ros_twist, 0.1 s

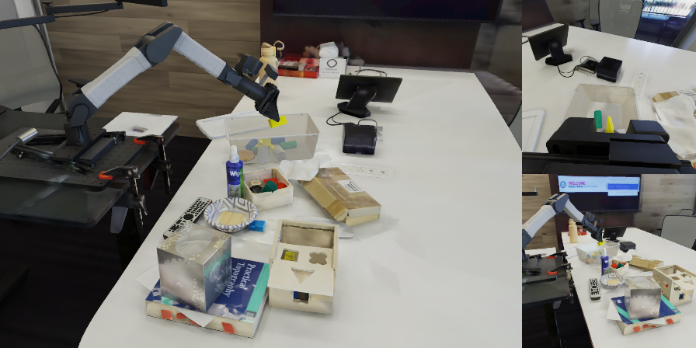R 525 377 149, 78 27 -56, 33 -94 0, 14. Camera 704 -1005 726, -14 85 -50, 99 16 0

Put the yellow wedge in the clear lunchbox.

twist: {linear: {x: 0.026, y: -0.001, z: -0.117}, angular: {x: -0.02, y: 0.04, z: -0.01}}
gripper: {position: 0.000}
